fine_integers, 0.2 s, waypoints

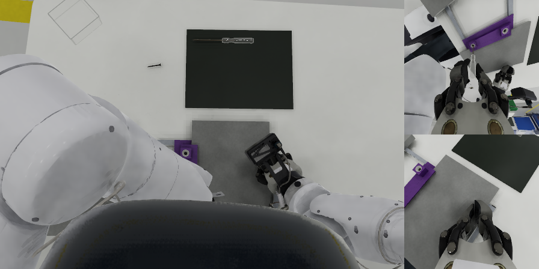R 336 -117 43, 57 48 -66, 65 -76 1, 0. L 208 42 165, -1 1 -100, 94 -34 -1, 12. Camera 183 0 1062, 18 2 -98, 10 -100 0
33583,-11726,4312,-24698,-9140,-11196,0,20757,4186,16467,-25615,-17985,118,1191

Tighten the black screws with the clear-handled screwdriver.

33300,-11842,4022,-24761,-9131,-11050,0,20621,4109,16526,-25629,-17988,170,516
